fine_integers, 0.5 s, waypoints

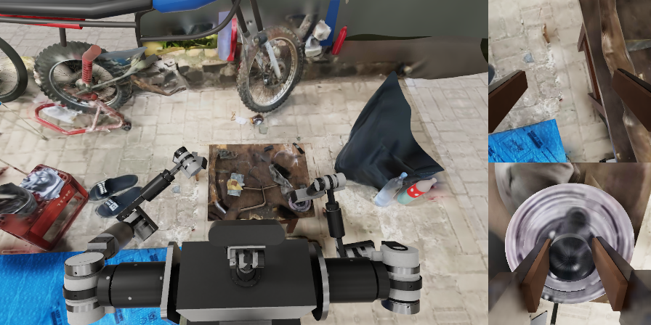R 473 -300 50, 24 5 -97, 21 -98 0, 30. L 639 225 116, 36 -8 -93, -21 -98 0, 70. Camera -172 16 1388, 55 -2 -84, -2 -100 1
47340,-29975,5005,-30761,-3209,-3789,3043,63948,22516,11625,30292,-3143,5847,7029

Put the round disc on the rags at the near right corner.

47340,-29975,4805,-30845,-3211,-3732,2292,63873,22406,11651,30298,-3140,5852,6964
